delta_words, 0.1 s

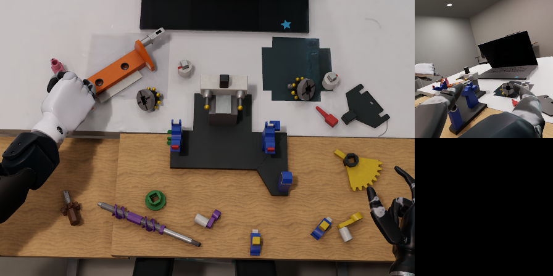R 306 972 275, -57 -18 80, 76 24 60, 65, tips 11 82 166, 13 162 178, -5 101 117, -19 108 113, -38 117 111. L -275 1029 472, -43 71 56, 80 1 60, 64, tips 9 91 160, 10 174 161, 26 113 111, 34 109 111, 57 108 108. Camera 1117, 0 94 35, 100 0 0

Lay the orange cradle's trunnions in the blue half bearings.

L right 3 up 1 away 1 cw 1
